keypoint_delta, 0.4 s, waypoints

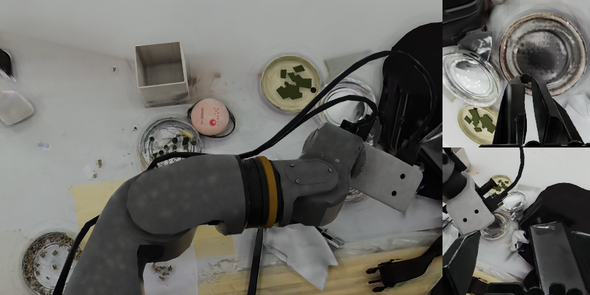R 279 523 107, -43 57 70, 86 3 50, 82. L 150 672 172, 25 94 23, -43 32 -84, 8. Camera 711, 0 96 27, 100 0 0

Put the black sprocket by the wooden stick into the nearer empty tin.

R500500500 L512511504503497510497501497
